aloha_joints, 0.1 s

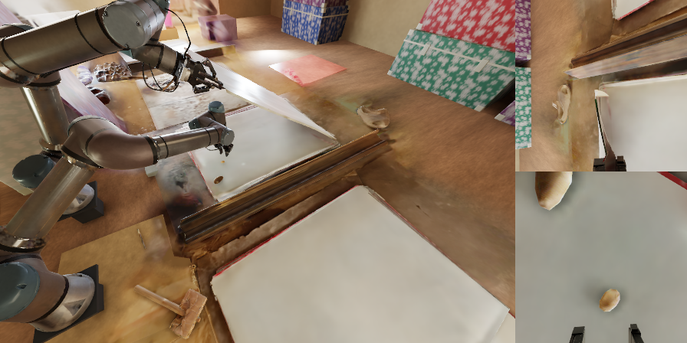R joints 112 -28 49 -111 -90 -10, 729 220 63, 0 0 -100, -54 84 0, 37. L joints 65 -65 53 50 73 78, 727 121 515, 81 -5 -58, -58 3 -82, 10. Camera 492 -586 845, 33 56 -76, 87 -50 1
[1.142, -1.135, 0.918, 0.871, 1.280, 1.364, 0.12, 1.956, -0.481, 0.852, -1.934, -1.570, -0.168, 0.42]

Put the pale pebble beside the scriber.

[1.142, -1.135, 0.918, 0.871, 1.280, 1.364, 0.00, 1.957, -0.472, 0.843, -1.928, -1.570, -0.164, 0.41]
